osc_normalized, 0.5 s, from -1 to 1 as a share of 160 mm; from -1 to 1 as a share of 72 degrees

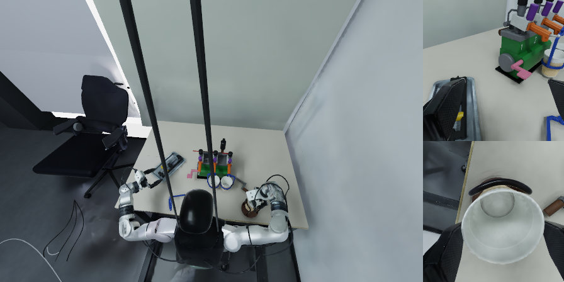R 199 -278 142, -8 25 -97, 96 28 0, 69. L 272 280 200, 70 -70 -14, -71 -71 2, 81. Camera -124 -46 1026, 63 4 -77, 9 -100 2

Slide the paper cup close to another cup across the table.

[-0.009, -0.027, 0.211, 0.028, -0.064, -0.081, -0.64, 0.000, 0.000, 0.000, 0.000, 0.000, 0.000, -1.00]
